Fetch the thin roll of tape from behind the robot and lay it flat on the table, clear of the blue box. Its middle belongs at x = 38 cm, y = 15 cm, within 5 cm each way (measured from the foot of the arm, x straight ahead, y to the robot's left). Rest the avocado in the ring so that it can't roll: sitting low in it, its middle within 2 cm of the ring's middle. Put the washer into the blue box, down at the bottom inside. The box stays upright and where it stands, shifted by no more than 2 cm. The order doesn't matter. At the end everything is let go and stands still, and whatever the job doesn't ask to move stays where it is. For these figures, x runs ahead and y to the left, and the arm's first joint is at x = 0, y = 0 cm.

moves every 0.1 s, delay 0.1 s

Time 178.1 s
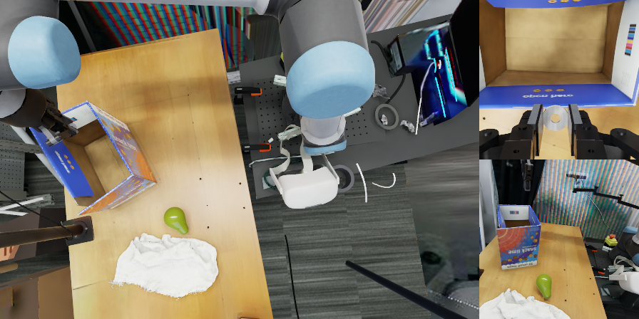C580 R409637292500600500446500584019

R499499503
R499499502
R499498502
R499499502
R499499501
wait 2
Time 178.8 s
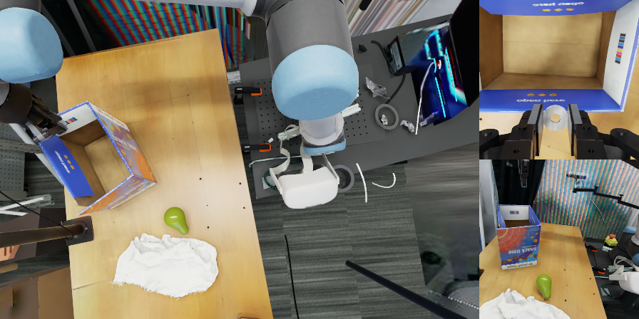C580 R407636293500600500445500584019

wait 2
R498507500
R493528499
R488558497
R487585496
R493600495500499500490
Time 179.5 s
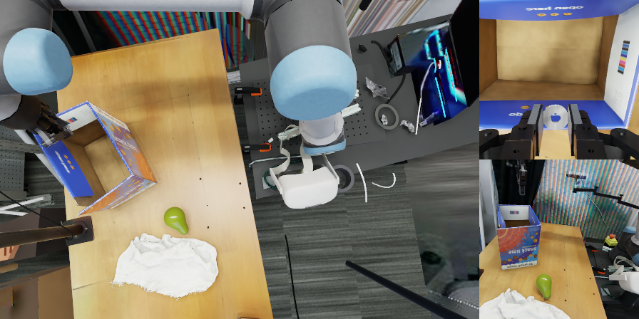C580 R404648293500600500445500584019

R501604495
R509597496
R513580497
R513553498
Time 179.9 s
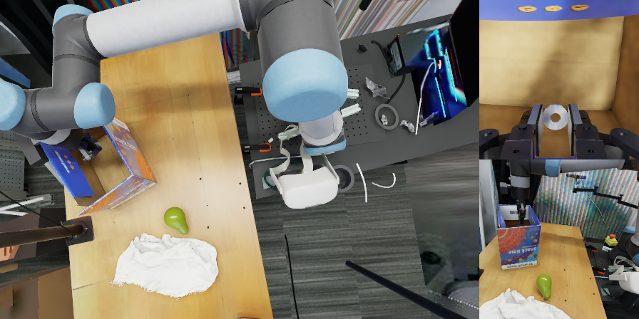C580 R404683292499600500445500583019

R508525497
R503508498
R501502498
R501502498
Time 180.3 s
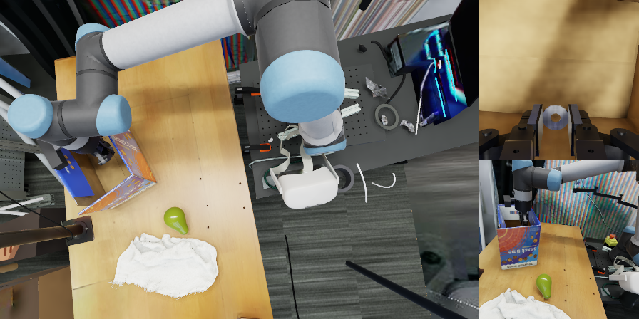C580 R407692292499600500444500583019

R501502498
R501502498
R501501499
hold
R500516499
R498548499
R499576499
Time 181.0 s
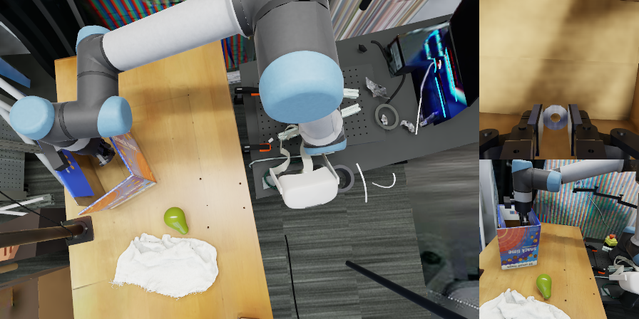C580 R406698291499600500444500583019

R501571500
R503539500
R502511500
hold
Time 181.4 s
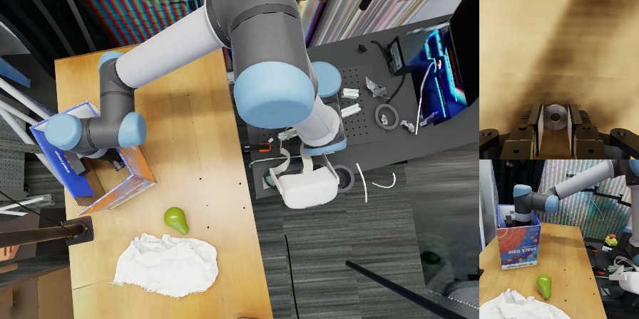C580 R406716291500600500444500583019

hold
hold
R500500500500499499514
R500500500500499500511
R500499500500499500511
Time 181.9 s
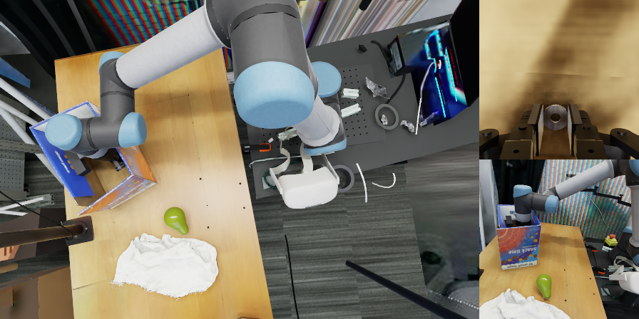C580 R407716291500600500444500583021

R499499500500500500506
hold
hold
hold
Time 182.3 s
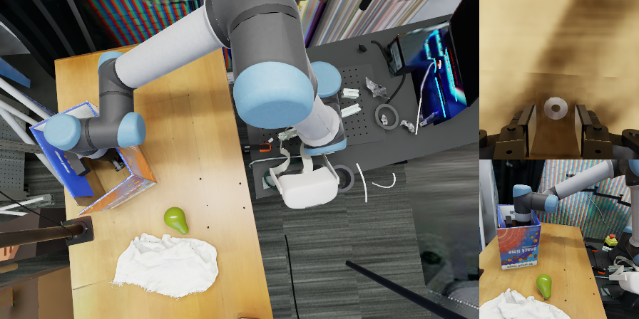C580 R407716291500600500444500583030

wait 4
R500485500
R500471500
R500452500
R500444500
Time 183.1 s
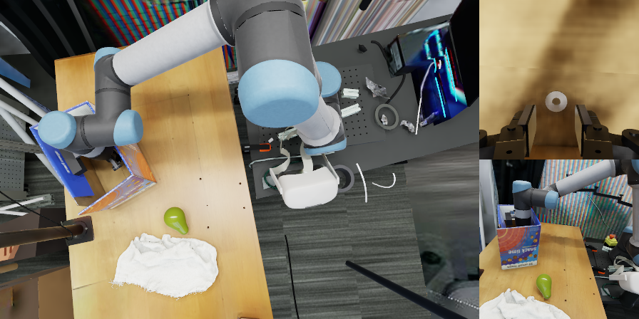C580 R407710291501600500444500583030

R500437500
R499436500
R499436500
R499436500
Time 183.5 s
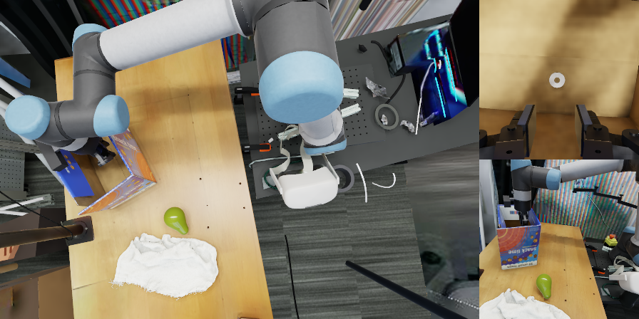C580 R407689291501600500444501583030

R500436500
R500436500
R501436500
R501436500
